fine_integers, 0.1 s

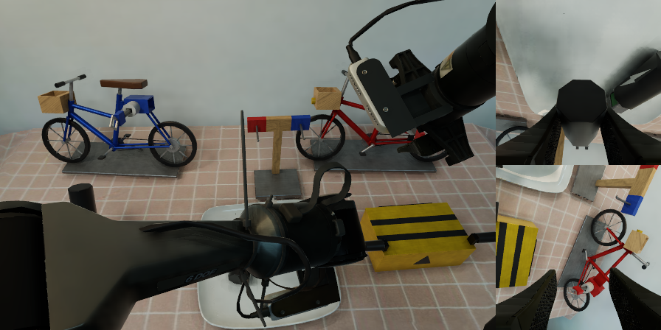R 359 -186 255, 49 9 -87, 79 38 49, 51. L 291 -40 79, 48 6 -87, -22 97 -5, 36. Camera 15 16 541, 70 1 -72, 0 -100 -2
35917,-18595,25502,14854,22739,5000,5139,29065,-4027,7917,-3104,26139,80,3618

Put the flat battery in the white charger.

35927,-18582,25490,14856,22739,5003,5210,30432,-2690,10321,-6061,25804,-989,0
